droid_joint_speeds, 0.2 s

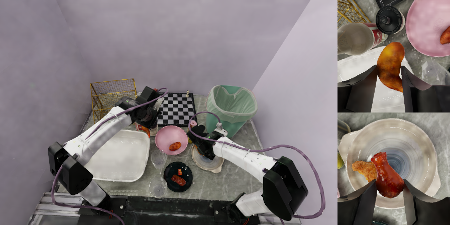R joints 38 88 58 -52 39 75, 266 -197 85, 48 -43 -77, -64 -77 4, 40. L joints -33 95 94 -59 -13 -2, 339 130 210, 53 -9 -84, -41 -90 -16, 37. Camera -75 20 809, 63 1 -77, 4 -100 3

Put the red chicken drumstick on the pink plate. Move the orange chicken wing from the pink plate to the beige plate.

[0.31, 0.03, 0.04, 0.09, -0.04, -0.22, 0.59, 0.16, -0.38, -0.16, -0.20, 0.08, 0.14, 0.62]
